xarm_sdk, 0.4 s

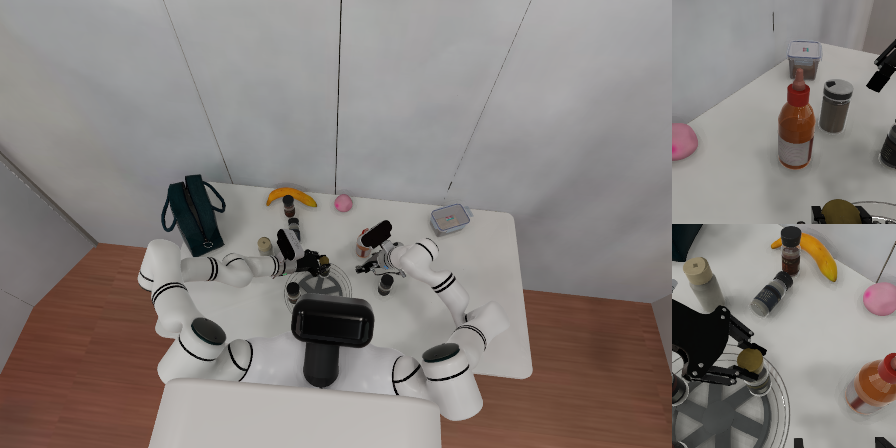R 383 -96 161, 32 33 -89, 71 -70 0, 64. L 392 41 113, 42 -67 -62, -85 -53 0, 29. Camera -153 -22 1312, 50 3 -87, 9 -100 2
right.set_servo_cartesian([383.3, -96.1, 161.4, -179.9, -27.2, 45.3])
right.set_gripper_position(843)
left.set_servo_cartesian([392.0, 40.6, 113.4, 179.7, -52.0, -57.8])
left.set_gripper_position(387)

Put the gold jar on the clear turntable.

right.set_servo_cartesian([383.4, -95.8, 161.7, -179.9, -27.2, 45.3])
right.set_gripper_position(850)
left.set_servo_cartesian([393.7, 41.7, 114.1, 180.2, -52.1, -58.2])
left.set_gripper_position(0)
